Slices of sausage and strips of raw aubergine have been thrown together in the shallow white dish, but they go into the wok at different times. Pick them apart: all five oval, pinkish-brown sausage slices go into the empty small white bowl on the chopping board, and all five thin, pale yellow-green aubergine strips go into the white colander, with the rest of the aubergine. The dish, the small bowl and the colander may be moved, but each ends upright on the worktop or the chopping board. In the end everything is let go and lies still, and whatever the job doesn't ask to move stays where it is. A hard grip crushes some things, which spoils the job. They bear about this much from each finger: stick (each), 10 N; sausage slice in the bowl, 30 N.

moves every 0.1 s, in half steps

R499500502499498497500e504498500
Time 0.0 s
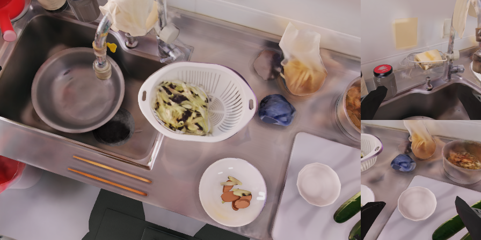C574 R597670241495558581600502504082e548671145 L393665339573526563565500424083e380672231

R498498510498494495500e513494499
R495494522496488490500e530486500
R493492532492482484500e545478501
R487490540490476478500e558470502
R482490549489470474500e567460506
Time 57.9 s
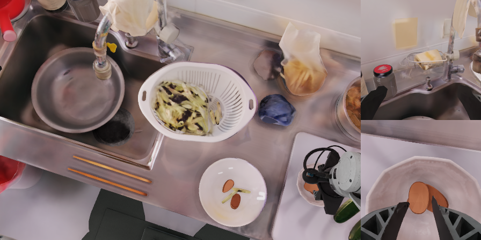C574 R589720267500600500520501598029e586591218 L393665339573526563565500424083e380672231

R473444497500500500488
R459444500501498498493
R451450499
R466470499
R488488502
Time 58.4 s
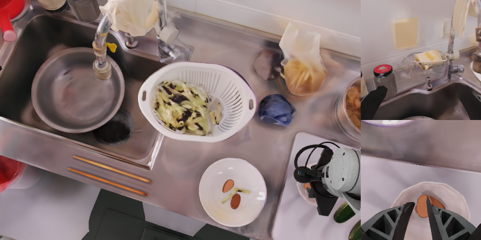C574 R581710267500600500520500598019e583584215 L393665339573526563565500424083e380672231

hold
hold
R478504506502502501500e497500507
R421520519506502502500e487502536
R360538519e475508570
R328550491e468516586
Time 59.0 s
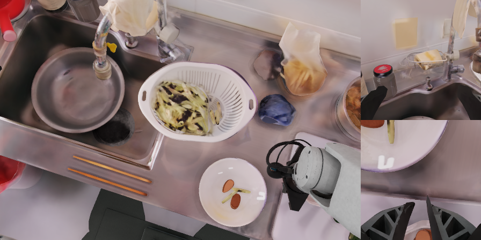C574 R563714270500600503523497597019e580585222 L393665339573526563565500424083e380672231

R341546466493494501500e468522582
R393532460491494501500e477518555
R454514481e490510524
R490504494
hold
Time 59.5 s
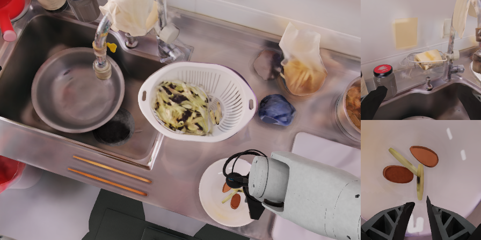C574 R545719265500600499520501598019e576588232 L393665339573526563565500424083e380672231

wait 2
R497512501
R493524501
R496518500
R497518501
R497526501
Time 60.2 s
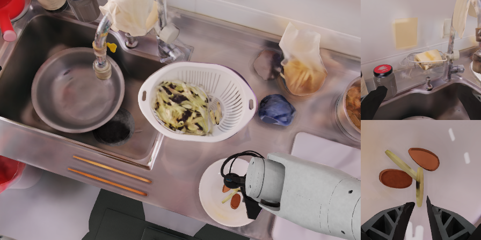C574 R544724265500600500520500598019e576591235 L393665339573526563565500424083e380672231

R496520498
R498520499
R500524504
R500530500
R499522502
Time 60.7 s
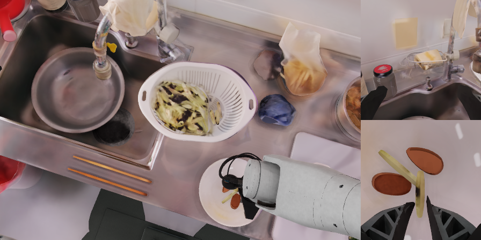C574 R544730265500600499520500598019e576595238 L393665339573526563565500424083e380672231

R498512499
R499506502
R499504502502500501488
R499502502502500501488
R498502499500500500495
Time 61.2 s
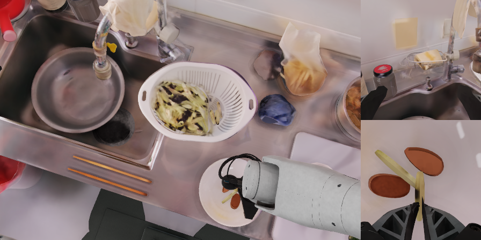C574 R544731265500600500520500598008e576596239 L393665339573526563565500424083e380672231

hold
hold
hold
R500488500
R500476500
R498438514
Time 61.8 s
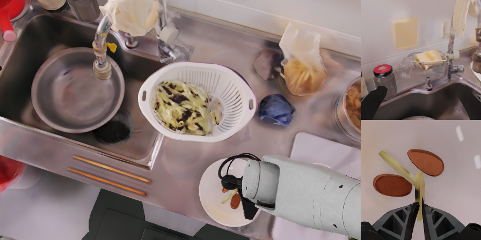C574 R544727265500600499520501598008e575593238 L393665339573526563565500424083e380672231

R496406524
R490394550
R486400559
R485408572
R485412578
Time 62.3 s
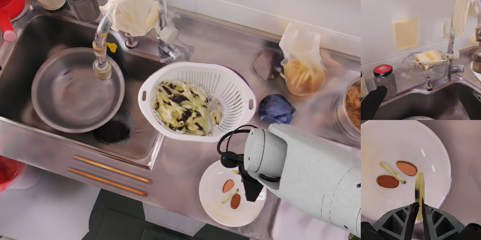C574 R541704276500600498521502598008e571581231 L393665339573526563565500424083e380672231

R491446553
R497480523
hold
hold
R499498508502496501500e497500503
R496498531503490503500e492504514
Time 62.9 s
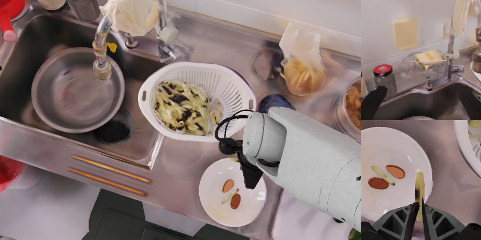C574 R539700282499600501518500598008e567579232 L393665339573526563565500424083e380672231

R492500562505482504500e482510532
R486504585505472504500e472518547
R481504598506464502500e465524557
R478504604506458502500e459530561
R473506601504454502500e455536561
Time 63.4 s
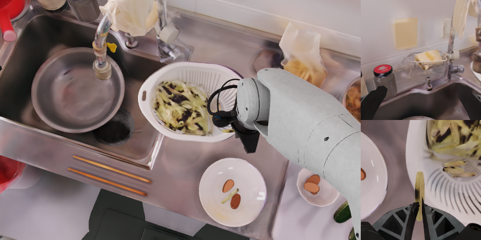C574 R535700304495600503487496599008e560584244 L393665339573526563565500424083e380672231

R471506594501452498500e453542561
R472506582500452496500e453544556
R475506570498456495500e457542547
R479506554499462493500e462540538
R483504541499470493500e471530527
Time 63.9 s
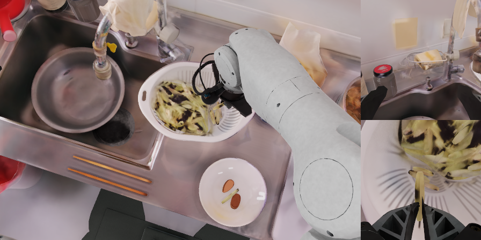C574 R529702321499600500449499586008e549593256 L393665339573526563565500424083e380672231

R491502522499482497500e482518516
R495500511e493508506
R503500503
hold
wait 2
R503508508501496498500e494506504
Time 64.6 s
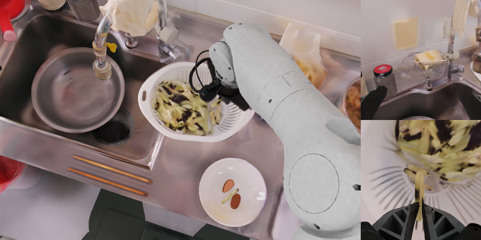C574 R528702323500600500444500583008e547596258 L393665339573526563565500424083e380672231

R510530522506484496500e484516513
R514556534509468495500e471530523
R514574534507456494500e461544527
R506582526503448497500e453552528
R496578509496446498500e451554525
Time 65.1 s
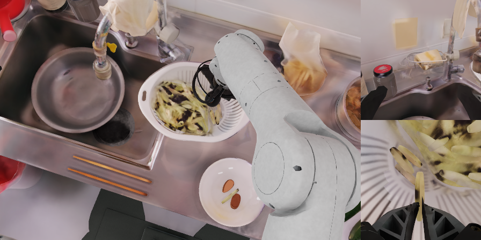C574 R529717330500600506418497557008e539604263 L393665339573526563565500424083e380672231

R492566492491452496500e455550520
R488550486490462498500e462540514
R492530488494476500500e475524507
R502512496498490499500e490510502
hold
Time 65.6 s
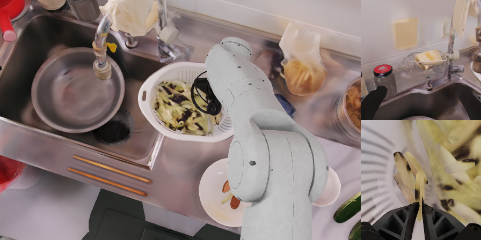C574 R527726328500600500407500536008e532611266 L393665339573526563565500424083e380672231

hold
hold
hold
R500498500500500500510
R500498500500500500510
R500500500500500500506
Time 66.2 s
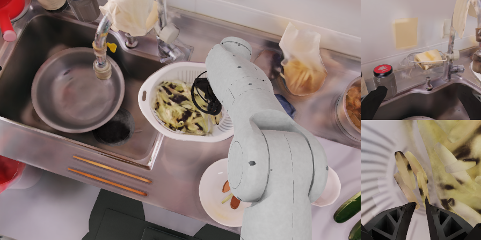C574 R527726328500600500407500536017e532611266 L393665339573526563565500424083e380672231

hold
hold
hold
R500484500
R500468500
R502436486500512500500
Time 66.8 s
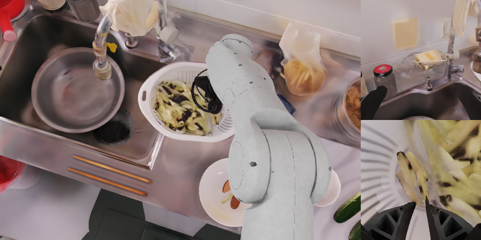C574 R527722327500600500407500538017e532607264 L393665339573526563565500424083e380672231

R505414467500524500500
R511408448501528498500e529396458
R513418432501528498500e532400449
R505428420499528502500
R509430417500528500500
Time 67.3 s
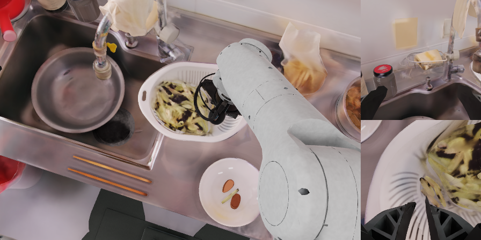C574 R529702312500600500420500560017e537584254 L393665339573526563565500424083e380672231

R513436412500528500500
R514438410500528500500
R508464445500516500500
R505486483
hold
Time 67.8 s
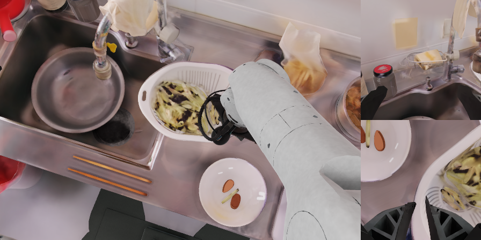C574 R531693299500600500430500571017e539572242 L393665339573526563565500424083e380672231

hold
hold
R509514489500502500500e508502501
R526552453499510497500e527510503
R542594405496516498500e552520505
R540616363494514500500e568528504
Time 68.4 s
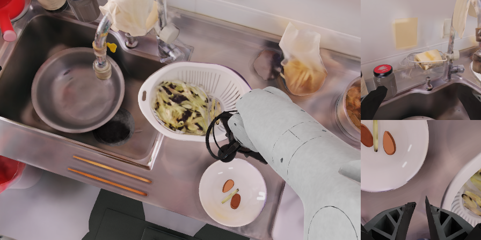C574 R537705288502600502435500576017e545574242 L393665339573526563565500424083e380672231

R526608346495510502500e569532501
R503582358496506505500e559528499
R495548403e539520499
R494518456e517510501
R498504488
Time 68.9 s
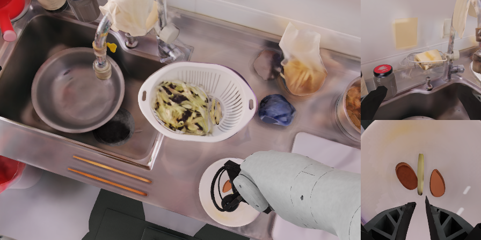C574 R539719265500600500438500578017e556579242 L393665339573526563565500424083e380672231

hold
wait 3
R490506494
R481512488
R475516481
R477516482
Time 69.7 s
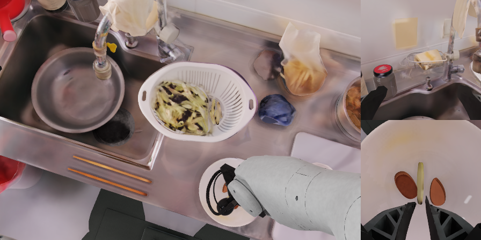C574 R536721263500600500438500579017e555580244 L393665339573526563565500424083e380672231

R477516482500500500500
R478518484
R482524486
R485526489499502502500
R490528494
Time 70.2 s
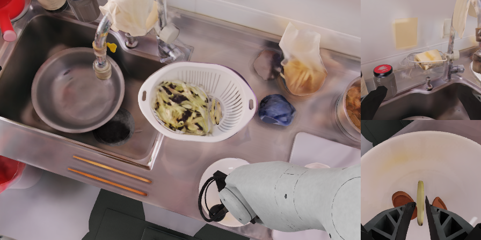C574 R532727260500600500439500579017e555585248 L393665339573526563565500424083e380672231

R496530498
R498530499
R500522500
R500512500
R502508501
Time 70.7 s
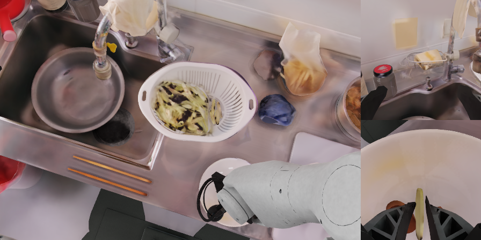C574 R532732259499600500439499579017e555589251 L393665339573526563565500424083e380672231

R500506500498498499491
R500502500498498499491
R500500500500500500495
hold
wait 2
R500488500
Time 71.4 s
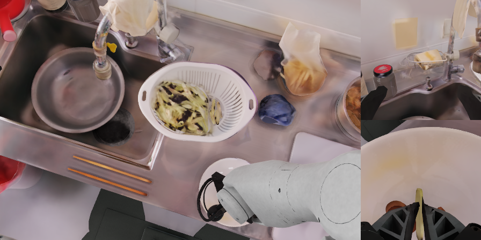C574 R532732259500600500439500579008e555589251 L393665339573526563565500424083e380672231

R500476500
R498448510
R498424516
R496416535
R497420544
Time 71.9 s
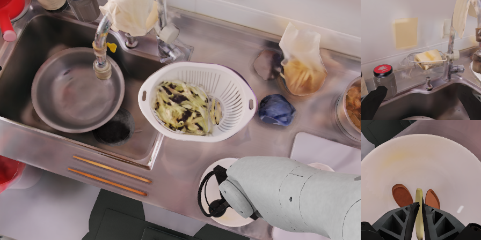C574 R532717262500600499439501579008e554578242 L393665339573526563565500424083e380672231

R496424555
R497426559
R497430564
R496432566
R497458544
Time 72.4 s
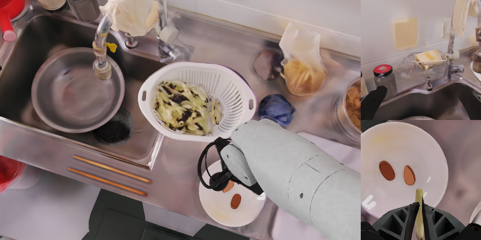C574 R531700276500600499439500579008e552570235 L393665339573526563565500424083e380672231

R499484519
hold
hold
R498500510500496500500e498502506
R490500535503486503500e498510516
R483502567505474504500e496522531
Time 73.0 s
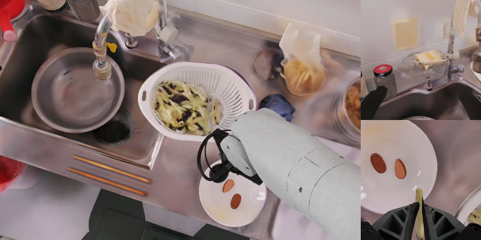C574 R530699282498600501433498575008e551571236 L393665339573526563565500424083e380672231

R477504592506464507500e495532543
R475504607506456507500e494542552
R476504614507452505500e492550555
R481506611506450502500e491558557
R488508601503452499500e490562554
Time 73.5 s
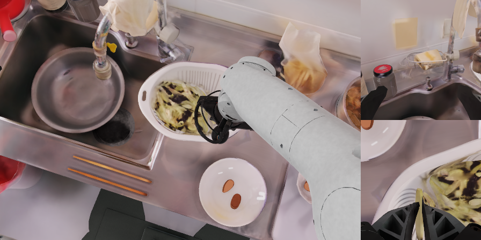C574 R525700307494600503408494540008e550582248 L393665339573526563565500424083e380672231

R497510590500458496500e490562550
R505510576499464493500e489560543
R512510559499472493500e490552535
R511508541498480495500e492540525
R504504526499488497500e494526515
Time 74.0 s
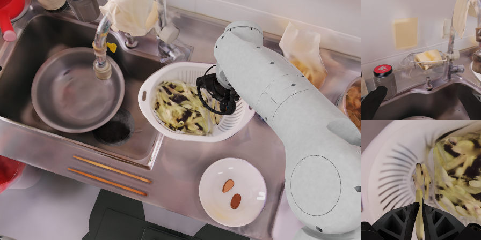C574 R528702322500600500401500514008e548594257 L393665339573526563565500424083e380672231

R499502513e497512507
R497502503
R496502498
R496502498
hold
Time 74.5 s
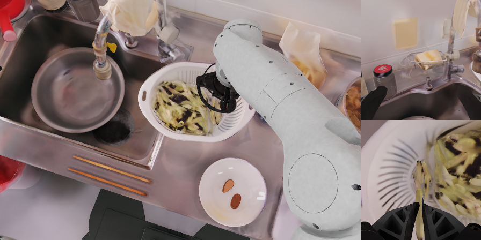C574 R528702323500600500401500513008e546596258 L393665339573526563565500424083e380672231

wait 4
R495516496497504501500e491506507
R489556489495516502500e472518516
R491596481496526500500e452532526
R502612479497530497500e445538527
R513598484500528494500e448536521
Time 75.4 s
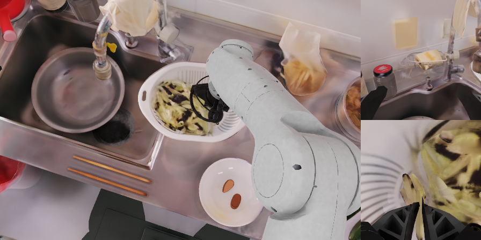C574 R525720320498600499405498531008e538601262 L393665339573526563565500424083e380672231

R516564492502518494500e464526513
R512526496502506496500e485510505
R509506499
hold
hold
hold
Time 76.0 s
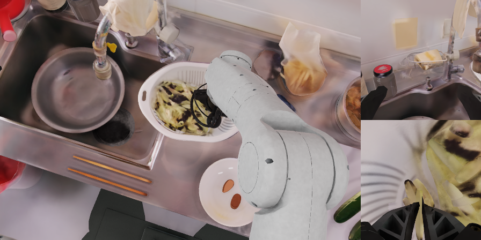C574 R526726320500600500407500536008e534604264 L393665339573526563565500424083e380672231

R503500499500502500508
R502500501500502500508
R502500501500500500506
hold
hold
